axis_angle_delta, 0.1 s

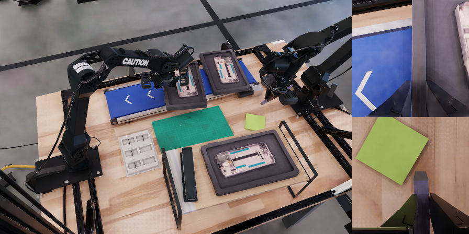R 12 -277 95, 1 25 -97, 100 0 1, 9. L 215 79 99, 54 -11 -84, -22 -98 -1, 11. Camera -526 279 894, 57 -19 -80, -32 -95 0

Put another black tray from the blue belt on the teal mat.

right position: 0.0 0.0 0.0; rotation: -0.53 0.82 -0.21 0.1; gripper: 0.0
left position: -5.1 -0.8 0.1; rotation: 0.02 0.06 -1.00 17.0; gripper: 0.0
